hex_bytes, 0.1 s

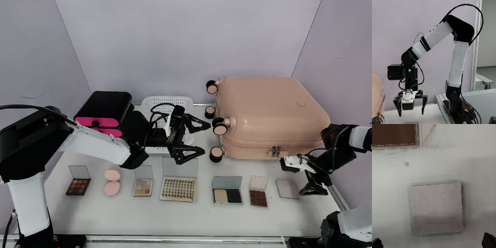R 403 605 371, -34 94 5, 16 0 99, 88. L 47 371 360, 94 -24 -24, -25 0 -97, 91. Camera 682, 0 67 75, 100 0 0

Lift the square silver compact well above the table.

7D28158618047FB7DD0978008008007FE806808000
